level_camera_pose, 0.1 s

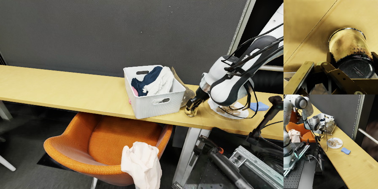R 307 498 629, -16 95 27, -86 0 -51, 63. Camera 548, 2 55 83, 100 -3 0
R577625407484595527414500449063

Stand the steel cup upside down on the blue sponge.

R582614407484595527414500450024
